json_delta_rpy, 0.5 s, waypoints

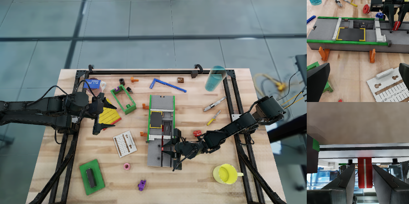R -117 -37 67, 4 85 -53, -100 6 2, 19. L 12 198 179, 2 -84 -54, -100 -2 0, 81. Camera -262 10 937, 42 0 -91, 0 -100 -1

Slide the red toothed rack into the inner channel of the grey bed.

{"right": {"position": {"x": 8.9, "y": -0.6, "z": -0.2}, "rotation": {"roll": 0.1, "pitch": -0.2, "yaw": 0.1}, "grip": 0.23}, "left": {"position": {"x": -0.1, "y": 0.0, "z": -0.1}}}
